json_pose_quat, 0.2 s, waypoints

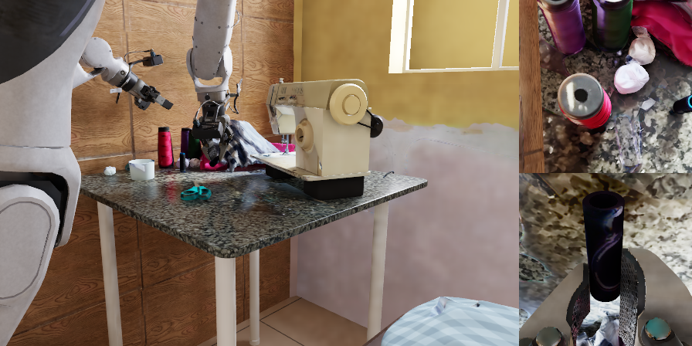R 426 -28 67, 7 0 -100, -50 86 -4, 15. L 457 243 192, 80 -12 -59, -15 -99 -1, 121. Camera -308 -807 250, 74 64 -20, 65 -76 0
{"right": {"position": [0.426, -0.028, 0.067], "rotation": [0.036, -0.262, 0.964, -0.010], "gripper": 0.015}, "left": {"position": [0.457, 0.243, 0.192], "rotation": [0.029, 0.890, -0.072, 0.450], "gripper": 0.121}}

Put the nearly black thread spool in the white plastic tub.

{"right": {"position": [0.406, 0.006, 0.079], "rotation": [0.080, -0.367, 0.926, 0.035], "gripper": 0.000}}
